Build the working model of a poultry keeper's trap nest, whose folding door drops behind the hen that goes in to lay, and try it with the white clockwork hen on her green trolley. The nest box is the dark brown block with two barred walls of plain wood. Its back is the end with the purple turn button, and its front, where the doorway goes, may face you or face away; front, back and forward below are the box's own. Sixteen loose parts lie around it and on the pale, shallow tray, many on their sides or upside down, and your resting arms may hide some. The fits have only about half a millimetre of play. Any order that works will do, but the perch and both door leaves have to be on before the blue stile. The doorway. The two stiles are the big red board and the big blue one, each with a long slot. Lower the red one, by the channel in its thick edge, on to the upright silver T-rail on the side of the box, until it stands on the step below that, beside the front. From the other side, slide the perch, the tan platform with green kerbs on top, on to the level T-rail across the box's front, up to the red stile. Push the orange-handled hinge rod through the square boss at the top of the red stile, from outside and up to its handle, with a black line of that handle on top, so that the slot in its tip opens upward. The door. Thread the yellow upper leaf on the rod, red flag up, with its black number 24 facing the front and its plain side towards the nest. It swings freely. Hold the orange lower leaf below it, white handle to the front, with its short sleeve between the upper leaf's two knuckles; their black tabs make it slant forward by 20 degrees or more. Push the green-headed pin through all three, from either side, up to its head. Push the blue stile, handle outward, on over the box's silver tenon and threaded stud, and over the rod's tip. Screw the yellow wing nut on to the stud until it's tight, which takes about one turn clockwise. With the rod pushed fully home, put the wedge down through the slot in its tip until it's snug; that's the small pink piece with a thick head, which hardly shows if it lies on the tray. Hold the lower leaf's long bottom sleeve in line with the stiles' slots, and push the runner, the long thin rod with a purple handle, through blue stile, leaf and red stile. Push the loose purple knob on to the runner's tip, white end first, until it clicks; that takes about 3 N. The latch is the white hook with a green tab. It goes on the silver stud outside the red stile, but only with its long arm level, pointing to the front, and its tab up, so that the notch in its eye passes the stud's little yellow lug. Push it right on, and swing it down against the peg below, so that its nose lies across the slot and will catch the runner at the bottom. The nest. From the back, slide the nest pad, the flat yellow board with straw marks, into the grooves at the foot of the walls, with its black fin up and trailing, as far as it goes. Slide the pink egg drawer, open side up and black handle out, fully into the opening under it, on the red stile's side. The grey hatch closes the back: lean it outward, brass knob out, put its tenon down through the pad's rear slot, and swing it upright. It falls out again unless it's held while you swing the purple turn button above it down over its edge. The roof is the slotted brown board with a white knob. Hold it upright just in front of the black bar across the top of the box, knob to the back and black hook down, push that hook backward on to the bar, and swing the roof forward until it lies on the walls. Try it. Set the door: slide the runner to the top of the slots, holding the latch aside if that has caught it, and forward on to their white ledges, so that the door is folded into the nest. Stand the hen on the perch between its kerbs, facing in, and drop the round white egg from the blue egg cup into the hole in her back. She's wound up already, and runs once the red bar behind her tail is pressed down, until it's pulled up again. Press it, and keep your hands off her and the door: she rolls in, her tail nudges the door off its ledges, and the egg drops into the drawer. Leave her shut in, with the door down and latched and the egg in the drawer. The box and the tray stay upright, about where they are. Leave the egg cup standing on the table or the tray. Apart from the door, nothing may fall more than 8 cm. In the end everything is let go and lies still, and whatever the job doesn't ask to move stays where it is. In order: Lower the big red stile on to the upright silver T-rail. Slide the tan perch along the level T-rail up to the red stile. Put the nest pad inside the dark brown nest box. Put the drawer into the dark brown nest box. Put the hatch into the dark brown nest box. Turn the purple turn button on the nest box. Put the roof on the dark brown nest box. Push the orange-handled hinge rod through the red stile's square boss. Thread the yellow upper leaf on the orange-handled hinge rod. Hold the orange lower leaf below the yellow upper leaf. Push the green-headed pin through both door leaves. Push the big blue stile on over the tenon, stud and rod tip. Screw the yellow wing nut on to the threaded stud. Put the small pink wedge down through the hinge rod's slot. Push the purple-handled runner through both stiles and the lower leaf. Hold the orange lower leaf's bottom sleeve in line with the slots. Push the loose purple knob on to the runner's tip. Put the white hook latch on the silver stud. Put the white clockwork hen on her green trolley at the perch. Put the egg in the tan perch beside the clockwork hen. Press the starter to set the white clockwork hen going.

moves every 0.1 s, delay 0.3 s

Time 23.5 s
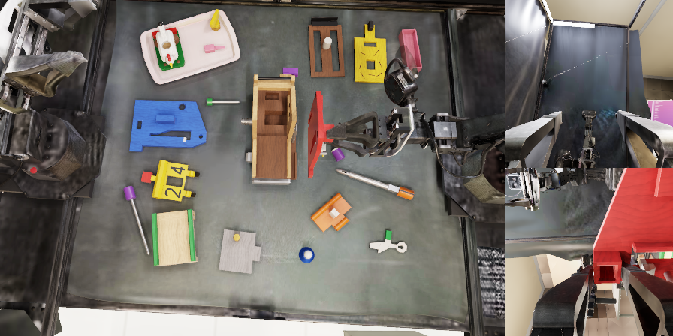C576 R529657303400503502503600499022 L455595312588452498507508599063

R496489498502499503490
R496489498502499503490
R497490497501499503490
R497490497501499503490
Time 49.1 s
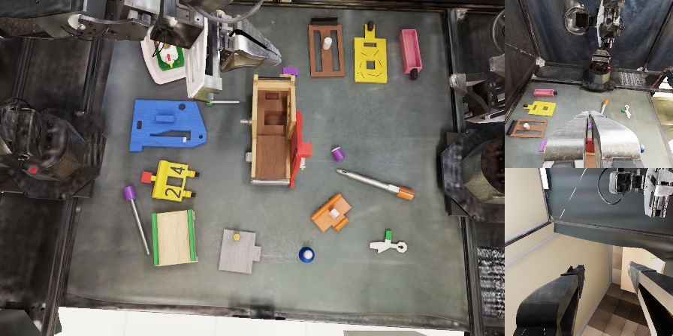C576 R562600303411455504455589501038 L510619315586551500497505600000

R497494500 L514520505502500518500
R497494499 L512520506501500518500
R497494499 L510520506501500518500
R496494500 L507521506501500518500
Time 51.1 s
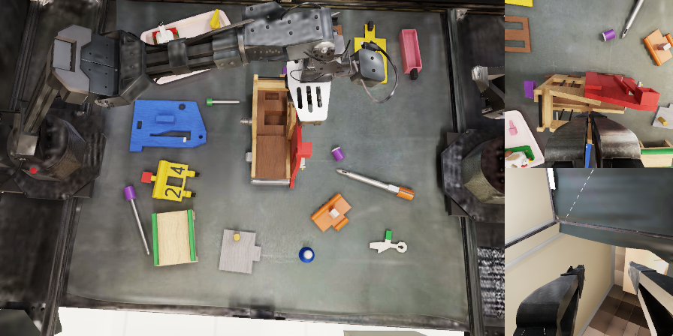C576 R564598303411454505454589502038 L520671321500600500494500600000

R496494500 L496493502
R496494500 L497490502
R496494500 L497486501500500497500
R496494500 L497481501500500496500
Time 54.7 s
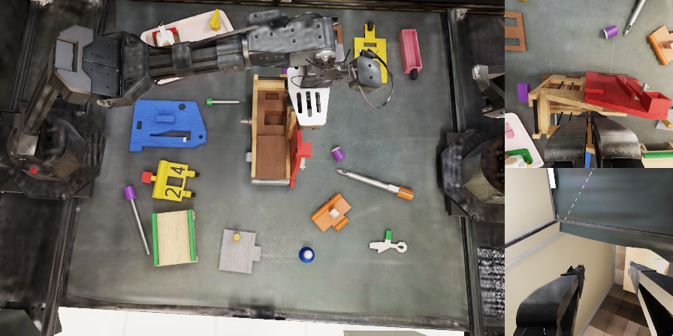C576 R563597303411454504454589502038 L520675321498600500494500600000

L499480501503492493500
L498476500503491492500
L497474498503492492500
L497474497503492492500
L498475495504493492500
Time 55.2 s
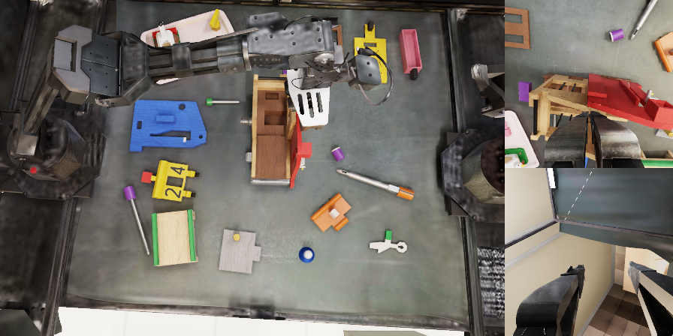C576 R563597303411454505454589502038 L520677323500600502485498599000

L498475496504493492500
L498475496503493492500
L498474497503492492500
L498474497503492492500
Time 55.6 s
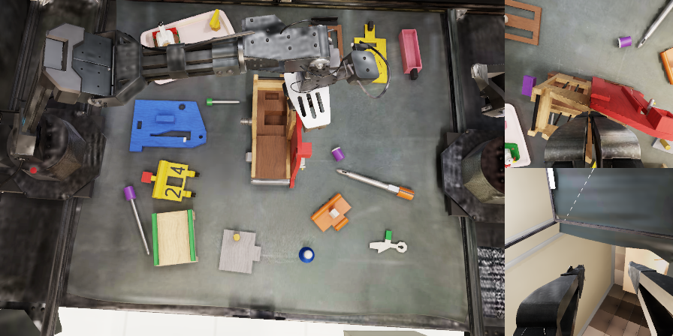C576 R563597303411454505454589502038 L520677323503600507474494596000

L497475497504492492500
L498475497504493492500
L498475496503493492500
L498476497503492492500
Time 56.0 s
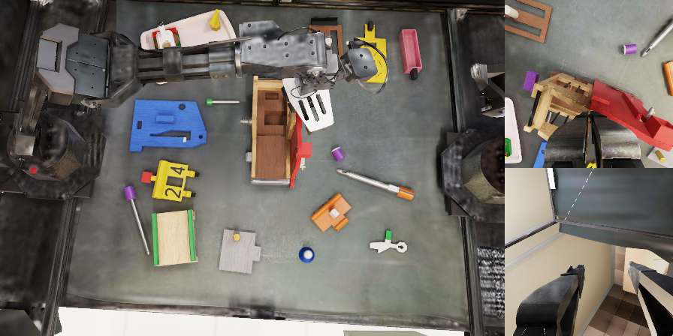C576 R563597303411454505454589502038 L521677323505599511464492593000

L497475498503492492500
L498475497503493492500
L498476497504492492500
L498475496504492492500
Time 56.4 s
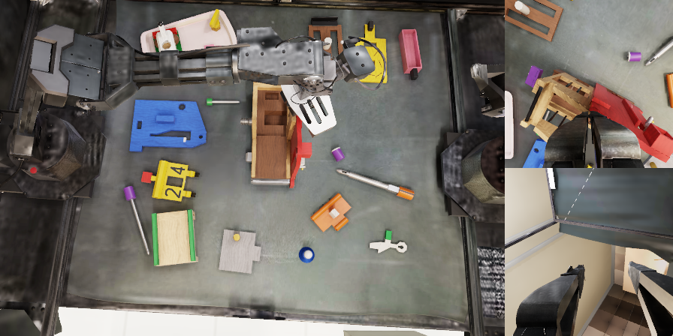C576 R563597303411454505454589502038 L521678323507599515454489588000

L497475497503493492500
L498475498503493492500
L498474499503492492500
L497476498504492493500
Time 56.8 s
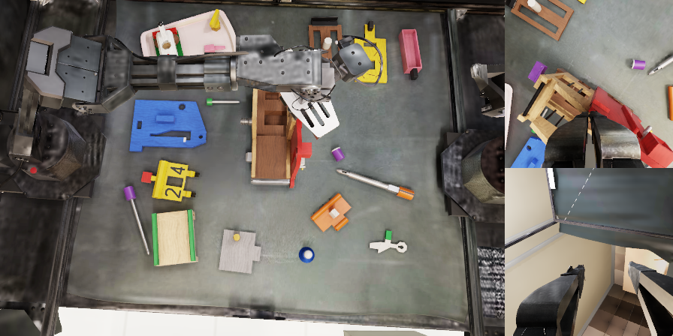C576 R563597303411454505454589502038 L521678323508598520445488583000

L497476496504493493500
L498475496503493492500
L498476497503492492500
L498476499503492492500
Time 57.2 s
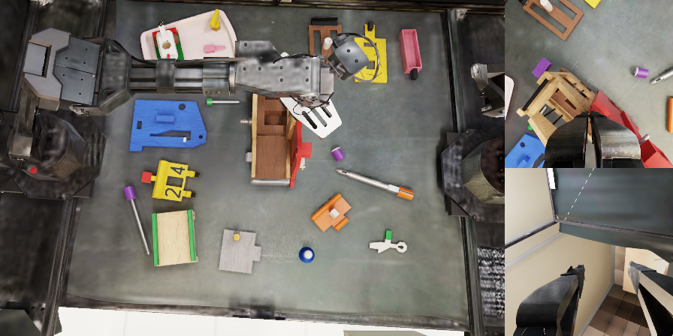C576 R563597303411454505454589502038 L521678323509596525436486576000

L498476499504492493500
L498476498504493493500
L498476497503493493500
L498478497503492493500
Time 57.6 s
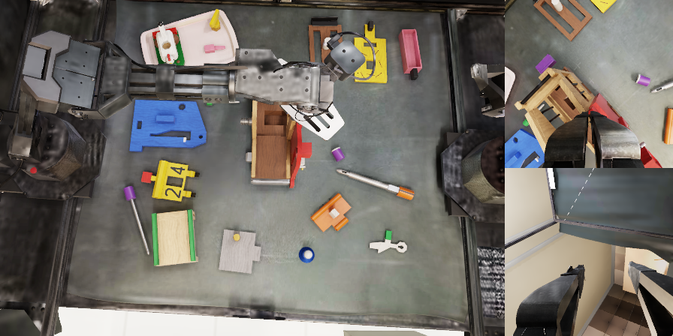C576 R563597303411454505454589502038 L522678323509595530428486568000

L498478498504492493500
L498479498504493493500
L498481498504493493500
L498482498502495495500
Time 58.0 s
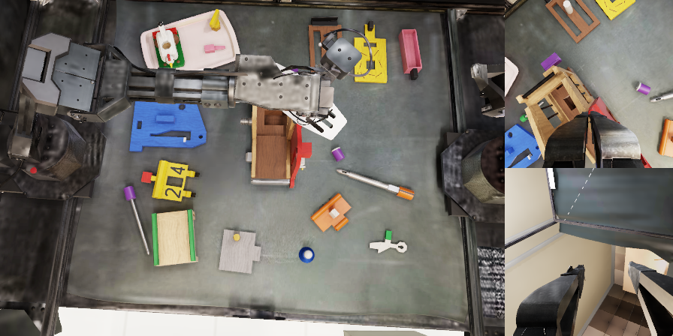C576 R563597303411454505454589502038 L522677323510593534421487559000

L497482499501498496500
L497482498501500497500
L498482498501500497500
L498483498501500497500
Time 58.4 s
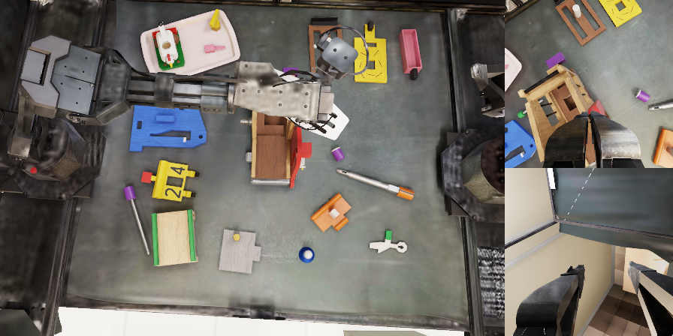C576 R563597303411454505454589502038 L522677323510592537417487554000

L498482498501500496500
L499482498500500496500
L498483498500500497500
L499483498500501497500
L498483498500501497500
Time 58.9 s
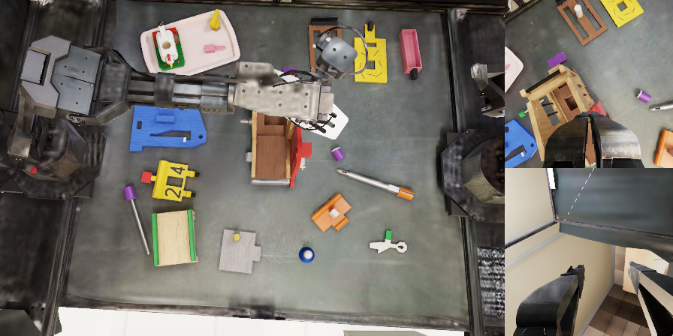C576 R563597303411454505454589502038 L522677323510592538416487553000

L499482498500500496500
L498483498500500497500
L498482498501501497500
L498483498500500497500
L499483498500501496500
L499483498500501496500
L498483498501500497500
L497483499
L498482498501500497500
L498482498500501497500
L499482498500501496500
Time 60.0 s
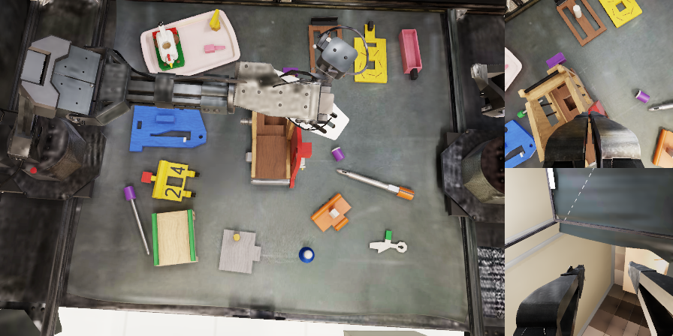C576 R563597303411454505454589502038 L522677323510592538416487553000

L499482498500501496500
L498482498500500496500
L498482498500500497500
L498482498500500497500
L498483498501497496500
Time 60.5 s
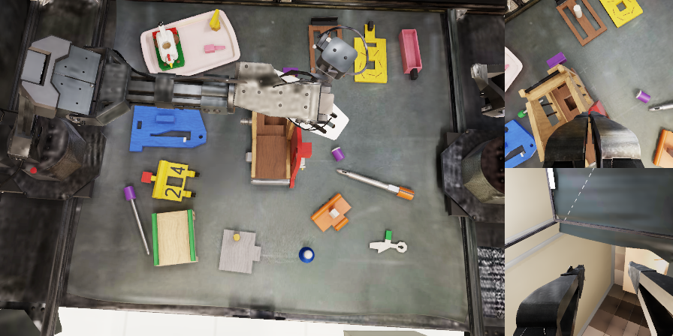C576 R563597303411454505454589502038 L522677323510592538416487553000

L499483498502495495500
L499483498503493494500
L500483497504493494500
L500482497504492493500
L500482497504492493500
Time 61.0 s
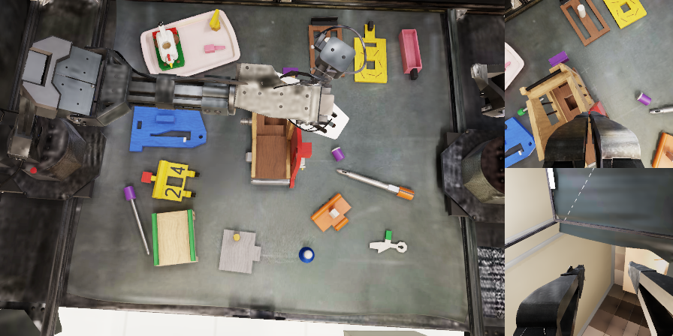C576 R563597303411454505454589502038 L522677323509591540413488548000

L500482498504492494500
L500482498503493494500
L500482498503492494500
L500482498503492494500
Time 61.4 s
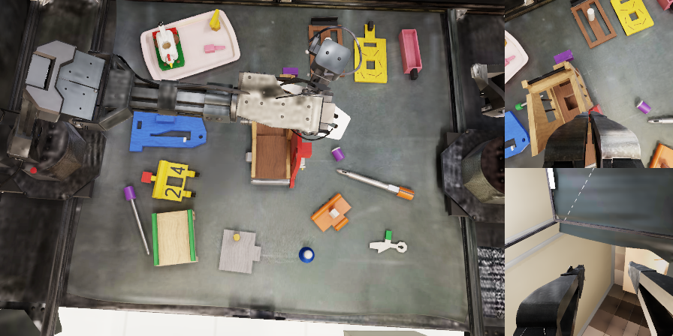C576 R563597303411454505454589502038 L522677323507589544408489538000

L500482498504492494500
L500482498504492493500
L500482497504492493500
L500482498503492494500
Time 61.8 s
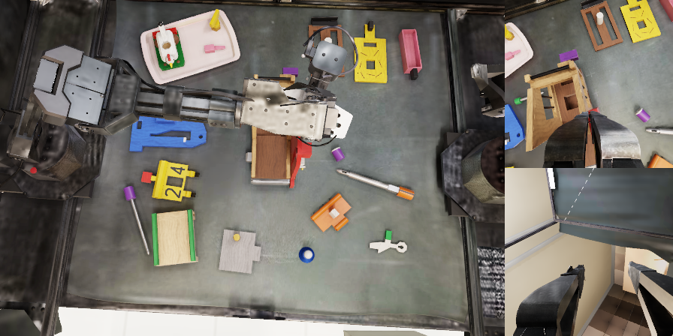C576 R563597303411454505454589502038 L522678324505588548404490527000

L500482497503493494500
L500482497503493494500
L500482498503492494500
L499482497504492494500
